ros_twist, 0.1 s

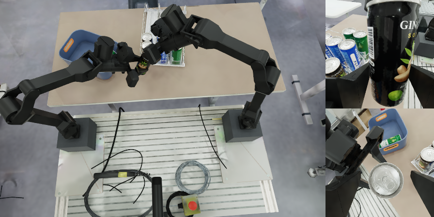R 231 25 279, 22 71 -67, 75 -56 -35, 74. L 220 57 204, 25 -85 -45, -96 -29 2, 48. Camera -251 4 929, 35 -2 -94, -6 -100 0

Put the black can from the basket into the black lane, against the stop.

right_twist: {linear: {x: 0.000, y: 0.000, z: 0.000}, angular: {x: 0.00, y: 0.00, z: 0.00}}
right_gripper: {position: 0.073}
left_twist: {linear: {x: 0.002, y: -0.023, z: 0.045}, angular: {x: 0.00, y: 0.00, z: 0.00}}
left_gripper: {position: 0.005}
